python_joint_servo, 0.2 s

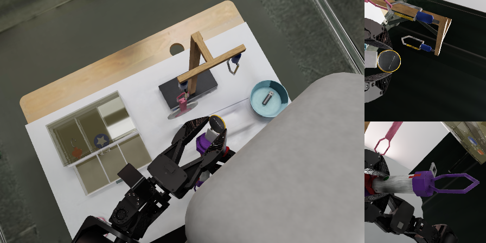R joints 18 -18 57 -63 105 62 -65, 175 -13 254, 64 66 39, -72 35 59, 30. L joints 18 51 -42 -125 37 -8 -15, 227 -46 349, 37 -93 -6, -86 -37 36, 43. Camera 157 65 1023, 16 -8 -98, -44 -90 0
right.servo_j([0.313, -0.319, 0.989, -1.098, 1.827, 1.089, -1.136])
right.gripper.move(0.030)
left.servo_j([0.321, 0.893, -0.741, -2.184, 0.640, -0.145, -0.265])
left.gripper.move(0.043)

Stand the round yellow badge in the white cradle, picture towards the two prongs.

right.gripper.move(0.000)
left.servo_j([0.336, 0.892, -0.744, -2.157, 0.629, -0.175, -0.276])
left.gripper.move(0.031)
